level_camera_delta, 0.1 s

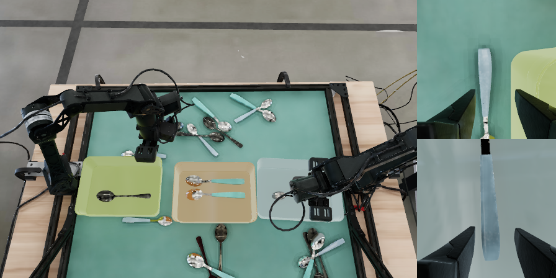R 312 999 262, 2 100 6, 10 -6 99, 33. L -202 957 402, -1 97 -24, -6 -24 -97, 33. Camera 1016, -2 91 42, 100 2 0

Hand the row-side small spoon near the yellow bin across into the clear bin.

R503500500500501500501 L499509500498500500501
